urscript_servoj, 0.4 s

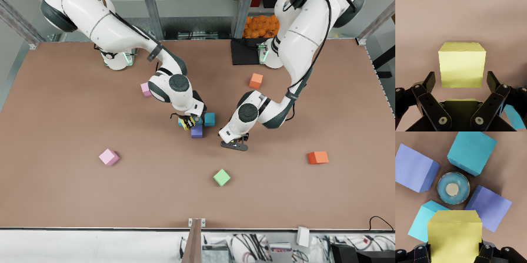R joints 20 38 28 -95 -23 128 -61, 483 -49 98, 0 -1 -100, 87 49 0, 58. L joints -17 38 -16 -102 13 137 -27, 561 195 45, -3 -1 -100, -20 -98 1, 88. Camera 830 28 935, -33 -2 -94, 0 100 -2
servoj([0.3555, 0.6655, 0.4973, -1.6653, -0.3976, 2.2365, -1.0691]) # right
rq_move(89) # right
servoj([-0.2949, 0.6567, -0.2716, -1.7819, 0.2238, 2.3855, -0.4724]) # left
rq_move(0) # left

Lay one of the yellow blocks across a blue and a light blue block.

servoj([0.3625, 0.6890, 0.4962, -1.6424, -0.4008, 2.2362, -1.0689]) # right
rq_move(204) # right
servoj([-0.3196, 0.6753, -0.2450, -1.7719, 0.2445, 2.4170, -0.4906]) # left
